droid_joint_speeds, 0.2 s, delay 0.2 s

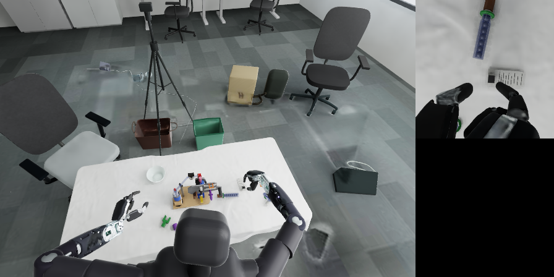R joints -71 -61 68 -59 -3 -1 36, 462 -280 93, -6 24 -97, 97 24 0, 35, tips 17 13 127, 21 77 147, 6 38 86, -11 34 83, -29 33 81. L joints -30 86 -59 -113 26 -7 52, 347 270 245, 72 -58 -39, 69 54 47, 52, tips -35 -1 128, -36 79 145, -11 34 84, 6 36 82, 22 39 80. Camera -67 -34 1186, 63 -3 -78, -5 -100 0

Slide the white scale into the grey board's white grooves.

[0.00, 0.00, 0.00, 0.01, -0.01, -0.02, 0.02, 0.68, 0.000, 0.000, 0.000, 0.000, 0.000, 0.000, 0.000, 0.000, 0.000, 0.000, 0.000, 0.000, 0.000, 0.000, 0.000, -0.01, 0.02, -0.02, -0.01, 0.00, -0.01, 0.01, 0.39, 0.000, 0.000, 0.000, 0.000, 0.000, 0.000, 0.000, 0.000, 0.000, 0.000, 0.000, 0.000, 0.000, 0.000, 0.000]
